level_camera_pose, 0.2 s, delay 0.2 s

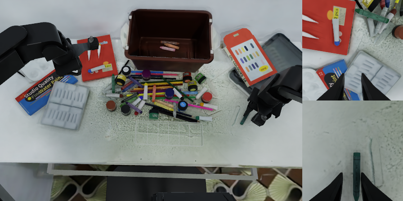R 350 713 196, -21 94 -28, -82 -1 58, 27. L -233 610 319, 9 100 4, 39 0 -92, 25. Camera 731, 1 94 33, 100 -1 0
R587678299479594472418499558027 L442653330509600504539500408025

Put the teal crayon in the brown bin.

R586680300480594472418499557022 L442653330509600504539500408026
